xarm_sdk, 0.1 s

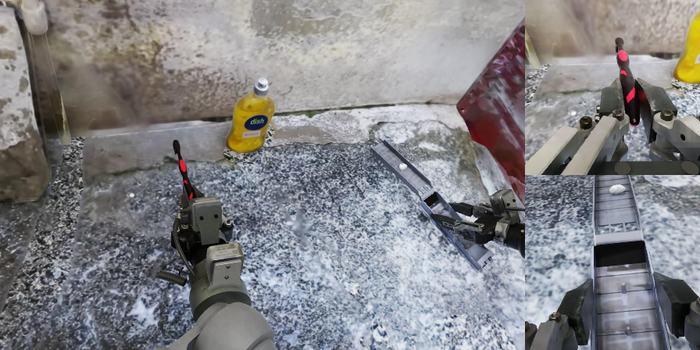R 576 -411 50, 68 41 -61, 52 -86 0, 49. L 569 121 151, 94 11 -33, 12 -99 0, 14. Camera 151 203 844, 53 -25 -81, -13 -97 21
right.set_servo_cartesian([575.7, -410.8, 50.3, 179.8, -52.2, 31.3])
right.set_gripper_position(474)
left.set_servo_cartesian([569.2, 121.5, 150.8, 179.8, -71.0, 7.0])
left.set_gripper_position(131)

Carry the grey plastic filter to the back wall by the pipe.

right.set_servo_cartesian([573.0, -378.7, 48.3, 179.9, -52.2, 37.5])
right.set_gripper_position(62)
left.set_servo_cartesian([569.2, 121.4, 150.9, 179.5, -70.9, 7.3])
left.set_gripper_position(4)
